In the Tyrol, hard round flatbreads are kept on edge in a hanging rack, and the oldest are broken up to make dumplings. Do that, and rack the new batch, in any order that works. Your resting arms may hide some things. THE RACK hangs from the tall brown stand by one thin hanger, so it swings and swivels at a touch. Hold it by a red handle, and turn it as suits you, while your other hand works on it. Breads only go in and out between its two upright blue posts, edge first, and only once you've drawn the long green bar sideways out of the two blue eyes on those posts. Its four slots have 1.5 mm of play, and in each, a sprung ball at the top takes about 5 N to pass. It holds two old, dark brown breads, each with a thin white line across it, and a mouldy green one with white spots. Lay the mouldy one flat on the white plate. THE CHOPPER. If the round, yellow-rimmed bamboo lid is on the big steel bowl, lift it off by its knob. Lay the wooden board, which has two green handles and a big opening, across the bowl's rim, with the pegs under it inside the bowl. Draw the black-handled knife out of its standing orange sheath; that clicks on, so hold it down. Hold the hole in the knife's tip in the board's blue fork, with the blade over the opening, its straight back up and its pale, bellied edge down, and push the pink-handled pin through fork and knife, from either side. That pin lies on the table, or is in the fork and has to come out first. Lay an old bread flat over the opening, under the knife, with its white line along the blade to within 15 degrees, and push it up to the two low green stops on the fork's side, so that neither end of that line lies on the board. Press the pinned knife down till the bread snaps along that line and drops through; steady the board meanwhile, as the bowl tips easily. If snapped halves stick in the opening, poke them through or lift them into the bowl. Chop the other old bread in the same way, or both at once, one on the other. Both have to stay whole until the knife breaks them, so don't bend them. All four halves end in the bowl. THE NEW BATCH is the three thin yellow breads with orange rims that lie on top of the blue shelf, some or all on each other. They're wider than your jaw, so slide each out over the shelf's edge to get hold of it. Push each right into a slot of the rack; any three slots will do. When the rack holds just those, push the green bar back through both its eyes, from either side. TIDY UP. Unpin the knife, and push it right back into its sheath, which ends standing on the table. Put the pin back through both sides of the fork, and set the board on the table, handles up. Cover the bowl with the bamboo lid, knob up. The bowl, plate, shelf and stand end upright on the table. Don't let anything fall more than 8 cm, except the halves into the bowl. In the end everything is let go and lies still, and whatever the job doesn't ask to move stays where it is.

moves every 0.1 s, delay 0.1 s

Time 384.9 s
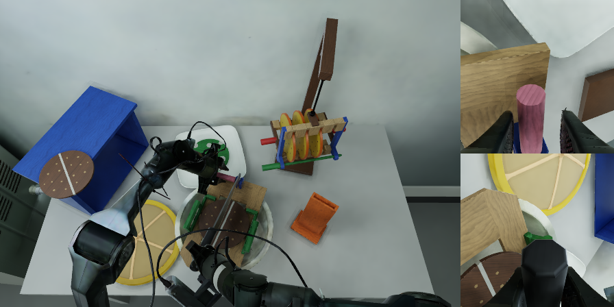C560 R476681289452573549441432544020 L493705351549586514532467589027

L504504498
L503503498
L503503498
L503503498
L503502499
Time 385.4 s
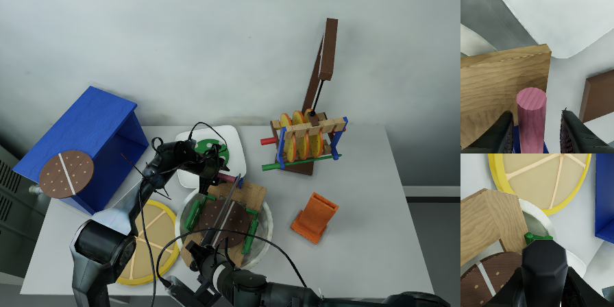C560 R476681289452573549441432544020 L493706351549586514533467589027

L502501499
hold
hold
hold
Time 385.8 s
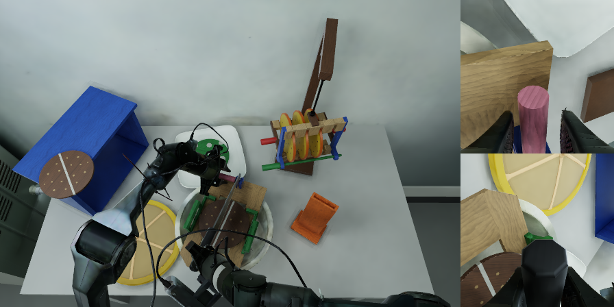C560 R476681289452573549441432544020 L494706351549586514533467588027

hold
hold
L500500500500500501500
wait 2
R500502500
R500506500
R500505500
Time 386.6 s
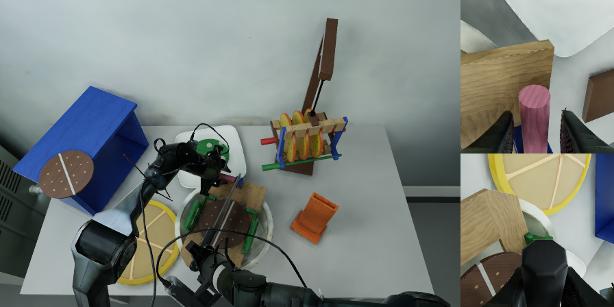C560 R476681289452573549442432544020 L494706350549586514534467588027

R500507500
R500508500
R500506500
R500504500
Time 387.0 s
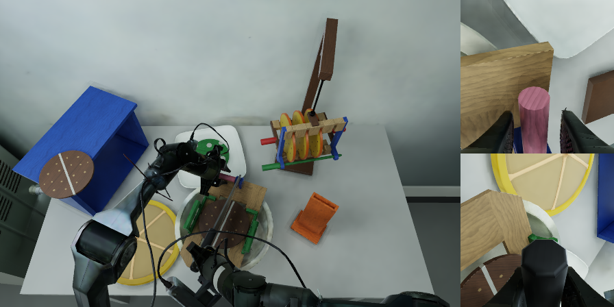C560 R476683289452573549441432544020 L494706351548586514534467588027

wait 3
L500500499
L500501498500501499500
hold
hold
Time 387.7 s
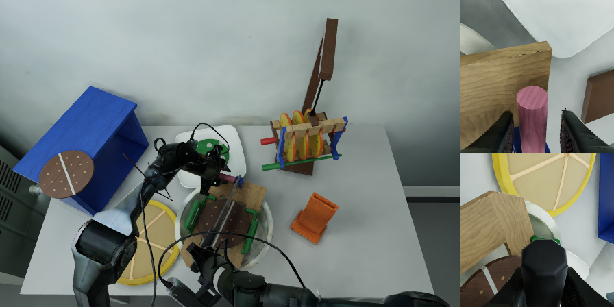C560 R476684289452573549441432544020 L494706351548586514534466588027

hold
hold
hold
hold
